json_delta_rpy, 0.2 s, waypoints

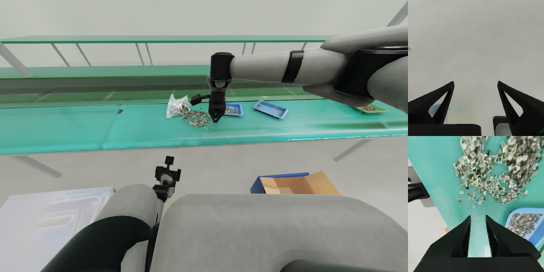R 492 10 33, 0 0 -100, 100 -8 0, 30. L 402 268 -289, 76 10 -64, -4 -98 -21, 89. Base. Camera 65 61 358, 69 0 -72, 1 -100 0

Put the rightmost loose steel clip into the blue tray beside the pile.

{"right": {"position": {"x": -13.2, "y": 1.5, "z": -1.1}, "rotation": {"roll": 0.0, "pitch": -0.1, "yaw": 2.6}, "grip": 0.32}, "left": {"position": {"x": 0.0, "y": 0.0, "z": -0.1}, "rotation": {"roll": 0.1, "pitch": 0.0, "yaw": 0.0}}, "base": {"forward": -0.1, "left": 0.0, "turn_left": 0.0}}
